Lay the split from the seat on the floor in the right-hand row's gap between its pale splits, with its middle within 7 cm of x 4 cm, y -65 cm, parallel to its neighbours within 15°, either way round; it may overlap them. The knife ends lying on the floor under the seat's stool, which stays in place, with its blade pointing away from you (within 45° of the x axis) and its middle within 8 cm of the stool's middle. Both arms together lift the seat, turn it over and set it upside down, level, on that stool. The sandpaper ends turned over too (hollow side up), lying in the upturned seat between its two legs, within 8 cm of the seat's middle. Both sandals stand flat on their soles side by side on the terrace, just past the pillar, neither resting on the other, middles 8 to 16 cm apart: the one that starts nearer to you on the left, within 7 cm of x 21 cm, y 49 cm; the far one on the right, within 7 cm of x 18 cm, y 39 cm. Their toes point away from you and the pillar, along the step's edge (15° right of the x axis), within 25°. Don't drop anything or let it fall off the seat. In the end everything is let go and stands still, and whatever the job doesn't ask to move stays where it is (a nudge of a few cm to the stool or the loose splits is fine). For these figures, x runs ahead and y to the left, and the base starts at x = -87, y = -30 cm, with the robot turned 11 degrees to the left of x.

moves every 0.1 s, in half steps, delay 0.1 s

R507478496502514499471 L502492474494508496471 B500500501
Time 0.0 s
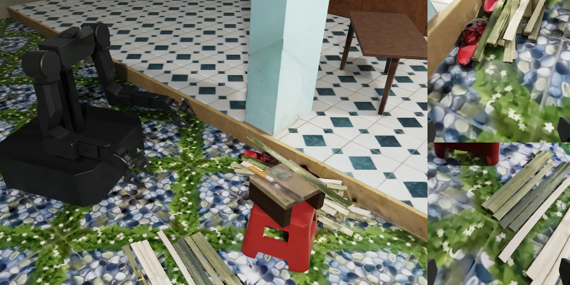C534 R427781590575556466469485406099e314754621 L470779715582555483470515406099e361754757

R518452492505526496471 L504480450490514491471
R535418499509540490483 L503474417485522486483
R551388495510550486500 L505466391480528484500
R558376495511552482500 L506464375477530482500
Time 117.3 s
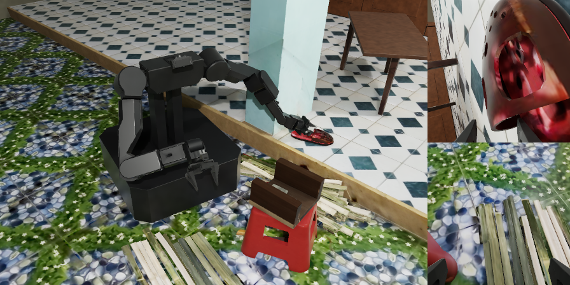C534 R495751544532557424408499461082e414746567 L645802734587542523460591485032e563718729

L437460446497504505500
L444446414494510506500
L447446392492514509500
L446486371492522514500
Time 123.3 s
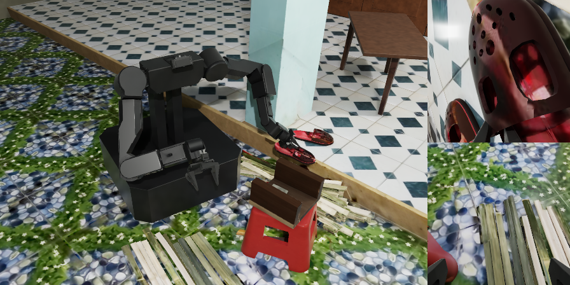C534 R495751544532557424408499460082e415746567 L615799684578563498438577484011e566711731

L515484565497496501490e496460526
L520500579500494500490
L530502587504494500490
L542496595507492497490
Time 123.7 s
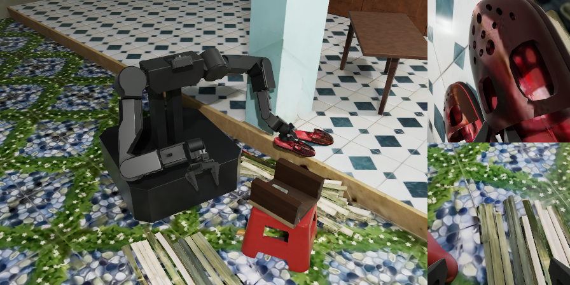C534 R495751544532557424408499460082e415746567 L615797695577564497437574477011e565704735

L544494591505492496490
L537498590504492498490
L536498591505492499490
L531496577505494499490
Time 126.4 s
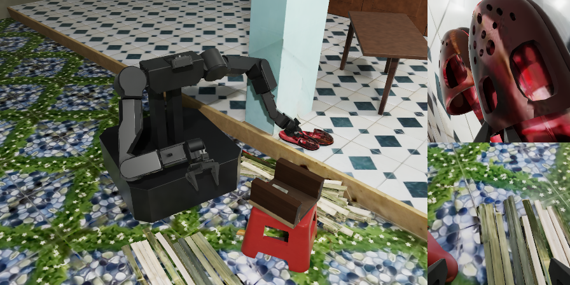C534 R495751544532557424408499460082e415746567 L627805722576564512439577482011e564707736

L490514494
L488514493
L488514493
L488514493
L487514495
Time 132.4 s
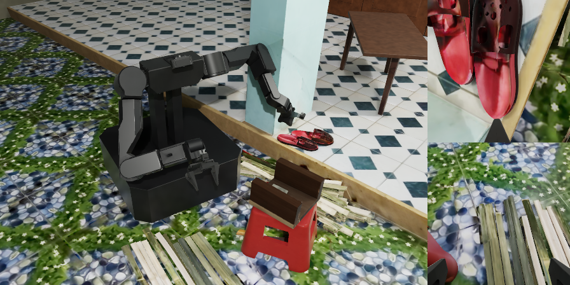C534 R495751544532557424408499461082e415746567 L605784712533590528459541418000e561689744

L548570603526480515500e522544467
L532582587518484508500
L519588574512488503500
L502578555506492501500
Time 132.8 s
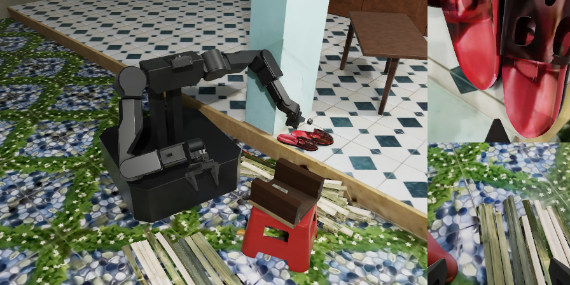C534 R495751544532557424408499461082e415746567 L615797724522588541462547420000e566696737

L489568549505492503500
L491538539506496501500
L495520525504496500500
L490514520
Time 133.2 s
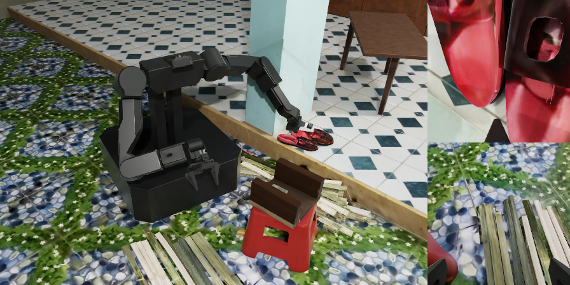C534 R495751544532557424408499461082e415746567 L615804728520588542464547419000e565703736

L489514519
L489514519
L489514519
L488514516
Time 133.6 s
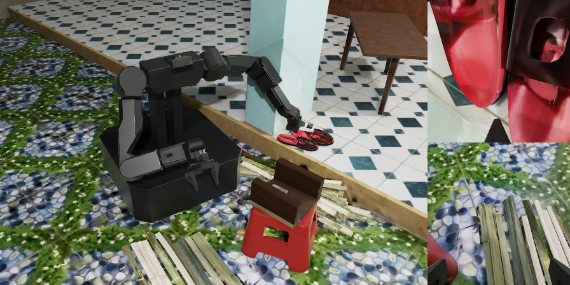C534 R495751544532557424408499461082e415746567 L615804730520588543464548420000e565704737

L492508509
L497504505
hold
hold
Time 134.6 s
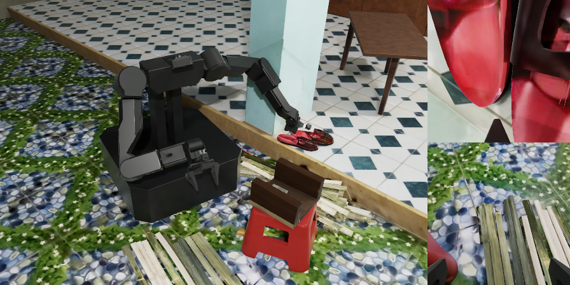C534 R495751544532557424408499461082e415746567 L614807732519588544464548420000e564706737

L506512501
L504512500500500500500
L505514503
L506514501
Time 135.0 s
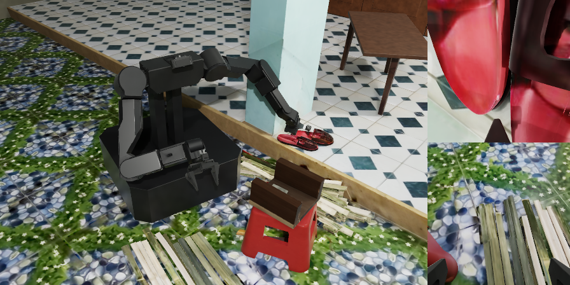C534 R495751544532557424408499461082e415746567 L614809732519587545464549421000e563708736

L505512503
L505512503
L507512504
L507512504
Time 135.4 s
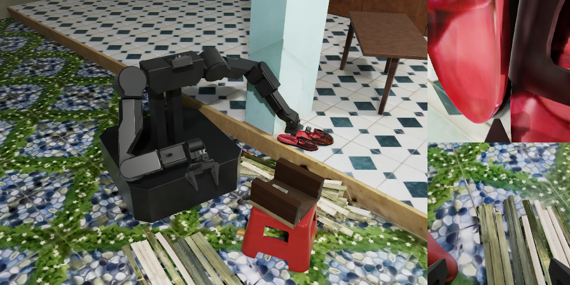C534 R495751544532557424408499461082e415746567 L615812733519587544463548421000e563710735

L507508509
L508506510
L509504508
L508502510
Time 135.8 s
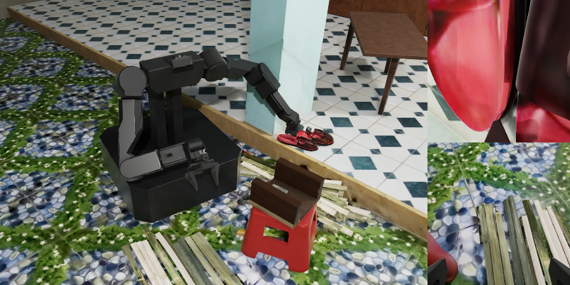C534 R495751544532557424408499461082e415746567 L616813735520587544464548420000e563711735

L505502512
L505502512
L500500500
L500500500
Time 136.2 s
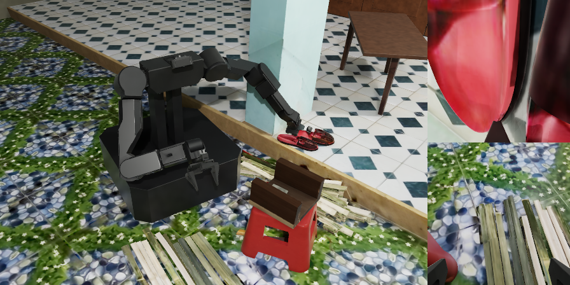C534 R495751544532557424408499461082e415746567 L617813736520587544463549421000e563711734

hold
hold
L503500502
L505498508
L507498511501498498500
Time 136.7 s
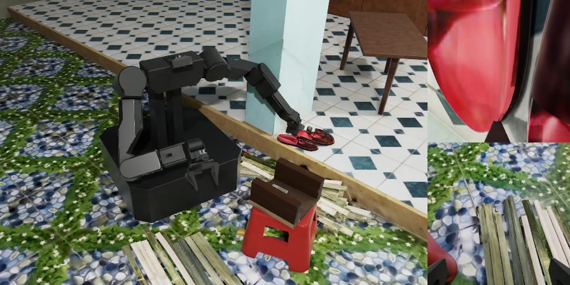C534 R495751544532557424408499461082e414746567 L617813736520587544463549421000e563711734

L511496516
L510496518501496498500
L510494515
L507496509
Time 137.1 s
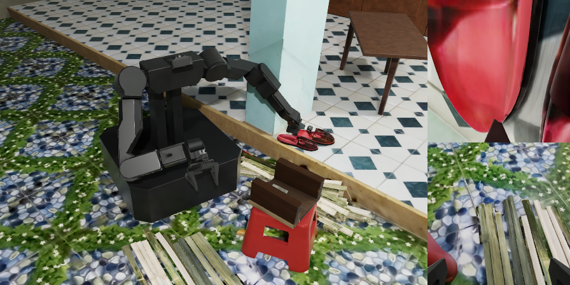C534 R495751544532557424408499461082e414746567 L618813739520587545464550421000e563711734

L506496501
L505496499
L505496499
L505496499
L504496498
L504496498
L504496498
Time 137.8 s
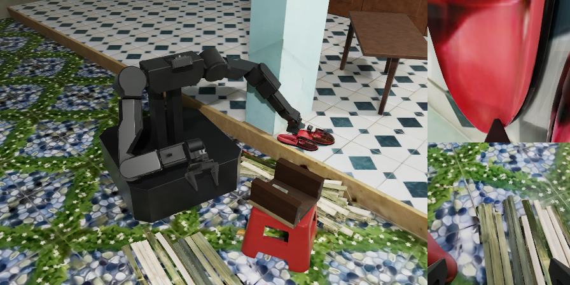C534 R495751544532557424408499461082e414746567 L618813740520587546465550421000e563711734

L504498498
hold
L498482492
L495466485
L497452477
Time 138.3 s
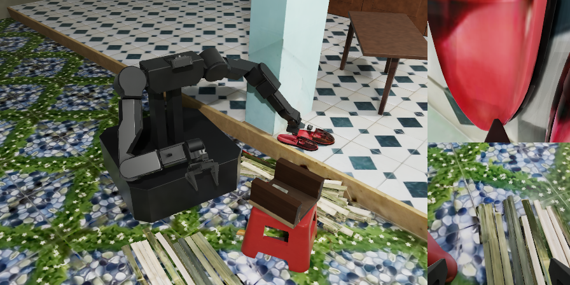C534 R495751544532557424408499461082e414746567 L617812740518587546467549420000e563710735

L501446470
L496434463
L491422460
L487412443498510496500
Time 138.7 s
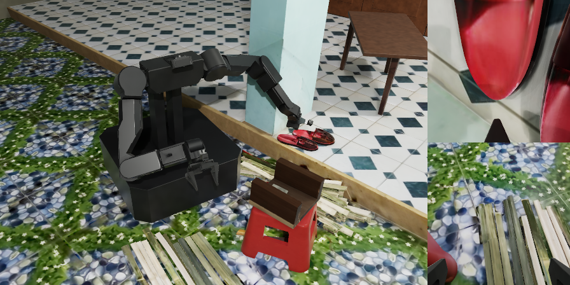C534 R495751544532557424408499461082e414746567 L616800737518587547468550420000e565699738

L484412428494514494500
L471432404486520489500
L464446395481522482500e474480531
L454460385476526481500e467504536
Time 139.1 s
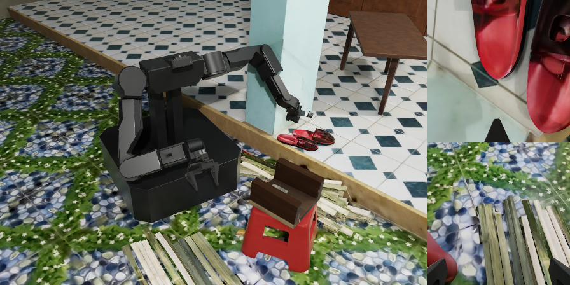C534 R495751544532557424408499461082e414746567 L614786726529586542468550420000e565688740

L444472390473522482500
L441474400478522482500
L445470396477524480500
L446468394477524480500
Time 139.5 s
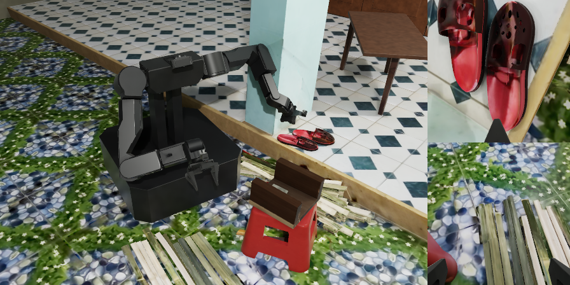C534 R495751544532557424408499461082e414746567 L608778707548584525464544418000e561689744

L442472394476524481500
L448472400478522482500e493538500
L451474410479520485500e495540497
L460486434482514492500
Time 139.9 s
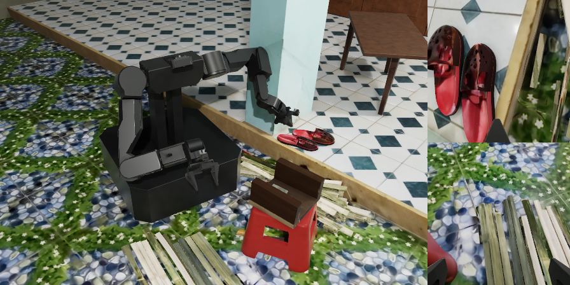C534 R495751544532557424408499461082e414746567 L602771689563577506460540418000e560694744

L468488451488512493500
L481492473493506496500
L484498484
L488502493
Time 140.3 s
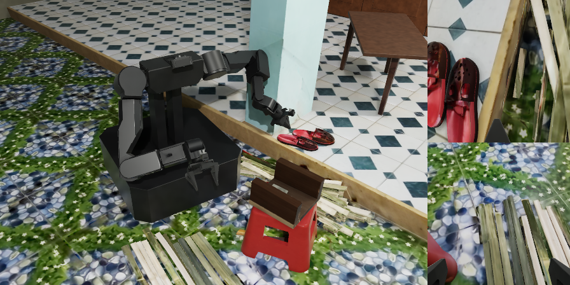C534 R495751544532557424408499461082e414746567 L598769682567574498457537418000e560697743

L491500492
L491500492
L492498493
L494498494
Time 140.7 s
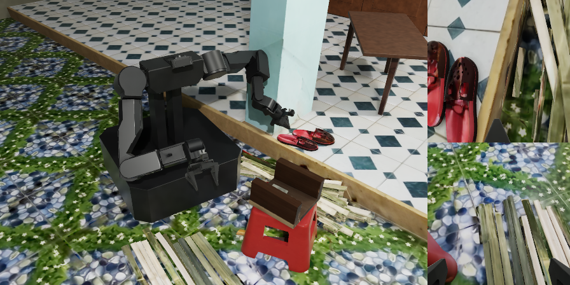C534 R495751544532557424408499461082e414746567 L597769682567575498456537418000e560697743

L495500497
hold
hold
hold
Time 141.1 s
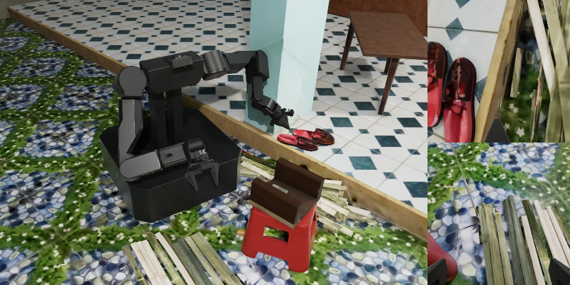C534 R495751544532557424408499461082e414746567 L597769681567575497456536418000e560697743

hold
L500500500500500500540
L500500500500500500540
L500502500500500500540
L500502500500500500540
L500500500500500500528
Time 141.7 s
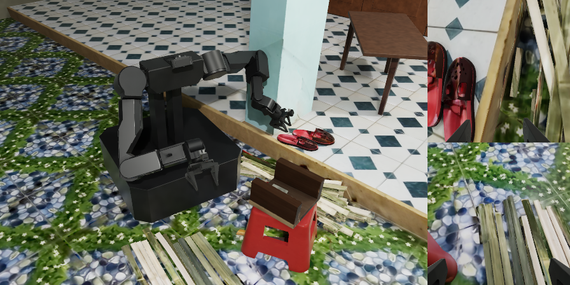C534 R495751544532557424408499461082e414746567 L597769681566575497456536418055e560697743

L502500501500500500515
hold
hold
hold
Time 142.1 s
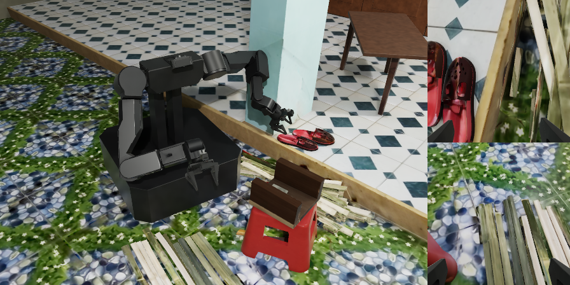C534 R495751544532557424408499461082e414746567 L597769681566575497456536418069e560697743

hold
hold
hold
hold
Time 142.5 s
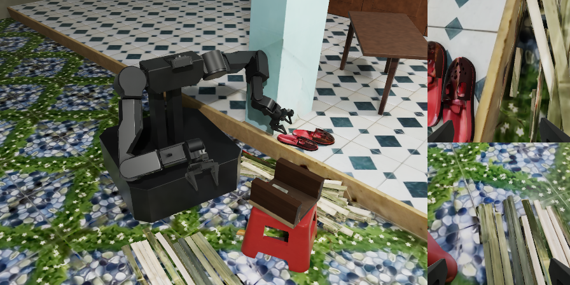C534 R495751544532557424408499461082e414746567 L597769681566575497456536418069e560697743

hold
hold
hold
hold
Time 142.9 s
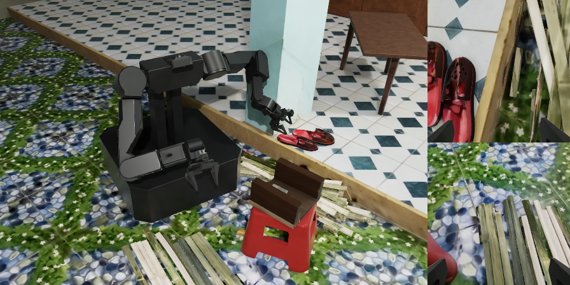C534 R495751544532557424408499461082e414746567 L597769681566575497456536418069e560697743

hold
hold
hold
hold
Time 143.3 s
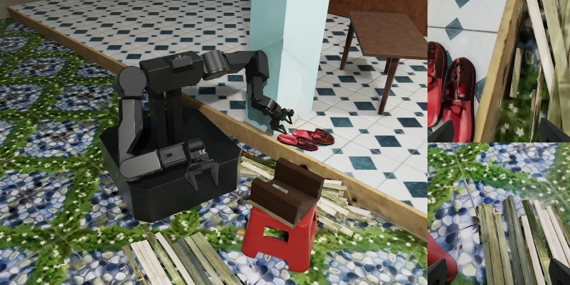C534 R495751544532557424408499461082e414746567 L597769681567575497456536418069e560697743

done
